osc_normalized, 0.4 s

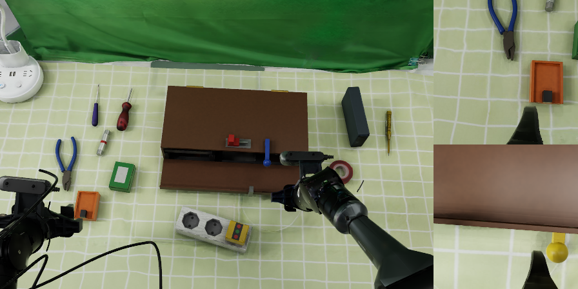R 342 -150 48, 21 1 -98, 9 -100 0, 37. L 246 331 175, 57 0 -82, 1 -100 0, 57. Camera 11 9 1027, 42 3 -91, 7 -100 0

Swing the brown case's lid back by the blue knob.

[0.003, 0.000, -0.004, 0.000, 0.000, 0.000, 0.24, 0.000, 0.000, 0.000, 0.000, 0.000, 0.000, -0.15]
